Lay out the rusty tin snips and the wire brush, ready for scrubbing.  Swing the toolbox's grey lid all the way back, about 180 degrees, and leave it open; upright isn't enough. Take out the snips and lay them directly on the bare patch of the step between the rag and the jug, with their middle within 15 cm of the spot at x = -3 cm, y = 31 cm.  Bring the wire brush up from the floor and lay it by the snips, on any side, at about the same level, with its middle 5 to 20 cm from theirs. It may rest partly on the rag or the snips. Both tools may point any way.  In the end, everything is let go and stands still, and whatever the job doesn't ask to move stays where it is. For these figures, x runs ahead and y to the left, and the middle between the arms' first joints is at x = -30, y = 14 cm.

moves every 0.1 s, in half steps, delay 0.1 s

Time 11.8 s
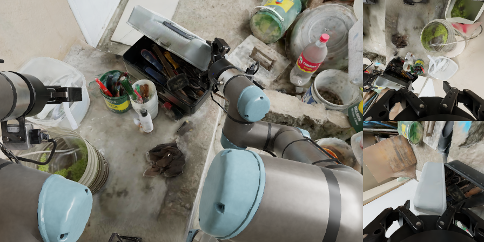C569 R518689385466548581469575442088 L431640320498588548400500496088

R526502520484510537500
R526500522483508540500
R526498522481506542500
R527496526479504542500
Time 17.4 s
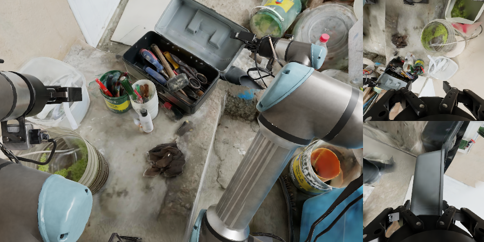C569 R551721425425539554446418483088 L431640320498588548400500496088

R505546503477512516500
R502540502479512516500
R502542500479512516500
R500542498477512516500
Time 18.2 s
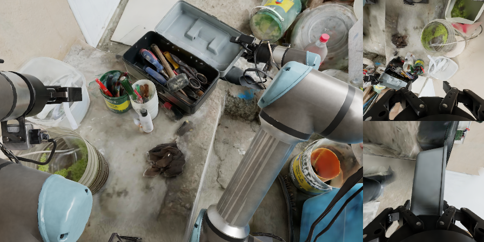C569 R551731425425539554457410504088 L431640320498588548400500496088

R497544492477512516500
R495540493479510516500
R494542489479510516500
R492542487479512516500
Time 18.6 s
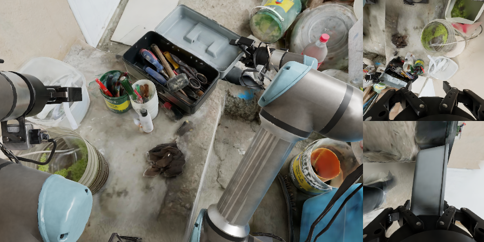C569 R551736425425539554463408514088 L431640320498588548400500496088

R491544485477512516500
R492538487479512516500
R499526486484508511500
R507512484489504508500
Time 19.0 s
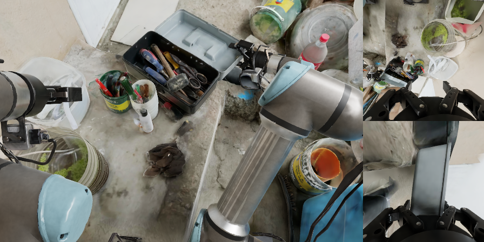C569 R550741423425539554470408524088 L431640320498588548400500496088

R519500480494502503500
R526492477
R532482476
R534480474
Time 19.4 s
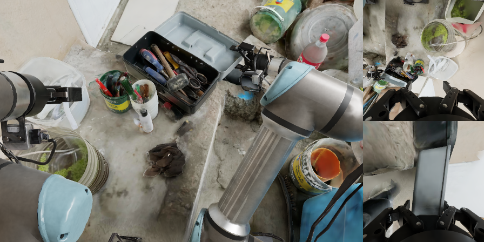C569 R552742421425539553472408528088 L431640320498588548400500496088

R536478473
R530482476
R531480478
R531478478
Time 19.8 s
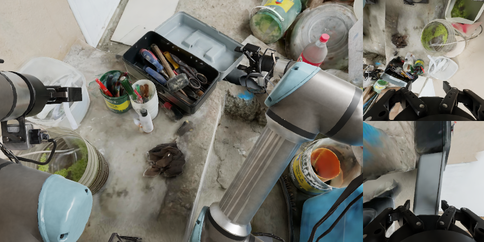C569 R556740418425539553472408528088 L431640320498588548400500496088

R532476476
R534474476
R534472474
R534472474
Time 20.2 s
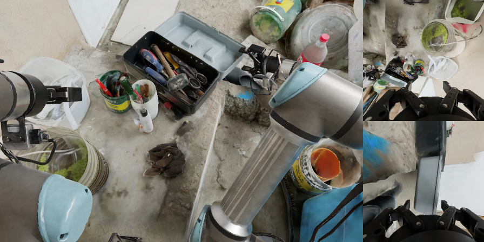C569 R560737415425539553472408528088 L431640320498588548400500496088

R529476479
R521472484502498498500
R516466487501494496500
R512458490501492494500
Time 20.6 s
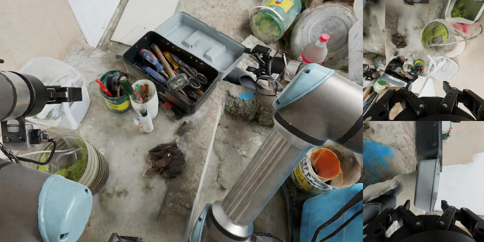C569 R563734413425539553472408528088 L431640320498588548400500496088

R511454492501490492500
R511450494502488489500
R511450494502488489500
R509448494502486489500
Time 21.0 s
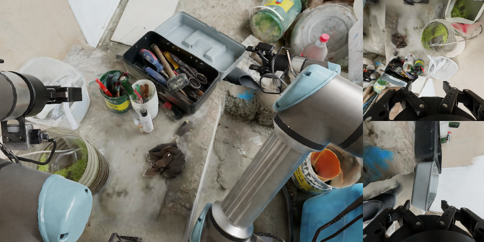C569 R565729412424541551468409526088 L431640320498588548400500496088

R509454494502488489500
R504454497502488489460
R498454500502488489460
R493454505502488489460
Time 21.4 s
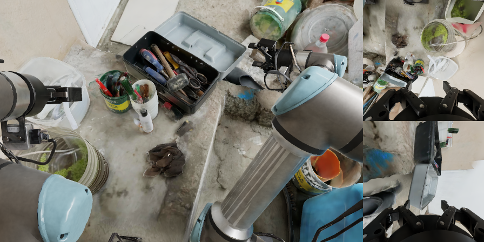C569 R566724411423544547463410524088 L431640320498588548400500496088

R489452506502486487490
R487452508502486487468
R485450509502486487484
R485450509502486487493
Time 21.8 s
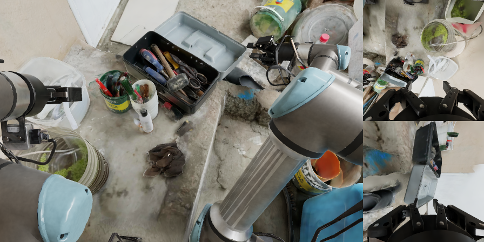C569 R565719412423547543458412521048 L431640320498588548400500496088

R489462506503490491493
R492472503501492494500
R494484503
R496490501
